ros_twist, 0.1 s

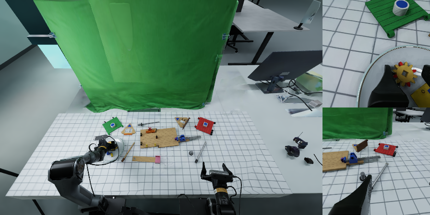R 177 -312 149, 95 -9 -31, -8 -100 4, 99. L 355 349 26, 69 10 -72, 17 -99 2, 56. Camera -58 -43 899, 65 2 -76, 2 -100 -1

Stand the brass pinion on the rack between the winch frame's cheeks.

right_twist: {linear: {x: 0.000, y: 0.000, z: 0.000}, angular: {x: 0.00, y: 0.00, z: 0.00}}
right_gripper: {position: 0.099}
left_twist: {linear: {x: -0.003, y: 0.002, z: 0.003}, angular: {x: 0.00, y: 0.00, z: 0.00}}
left_gripper: {position: 0.055}
